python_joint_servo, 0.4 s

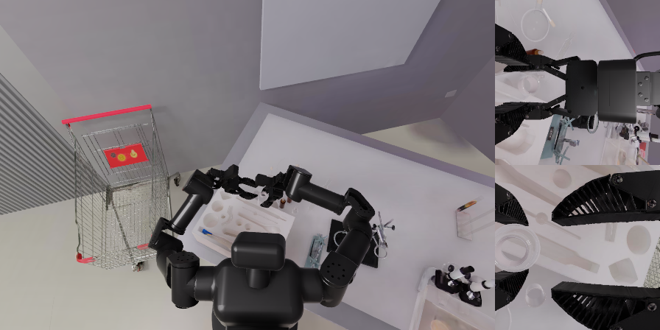R joints -74 -38 78 -107 -32 59 47, 452 -36 226, 1 42 -91, 100 -3 0, 53. L joints -37 32 -32 -105 12 38 -72, 460 7 312, -3 -85 -53, -100 3 0, 46. Camera -127 19 1478, 53 2 -85, 2 -100 -1
right.servo_j([-1.292, -0.669, 1.366, -1.862, -0.565, 1.038, 0.822])
right.gripper.move(0.053)
left.servo_j([-0.650, 0.564, -0.550, -1.829, 0.218, 0.670, -1.251])
left.gripper.move(0.046)

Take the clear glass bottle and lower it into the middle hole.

right.servo_j([-1.295, -0.667, 1.366, -1.858, -0.562, 1.034, 0.826])
right.gripper.move(0.042)
left.servo_j([-0.646, 0.552, -0.562, -1.829, 0.209, 0.670, -1.241])
left.gripper.move(0.045)
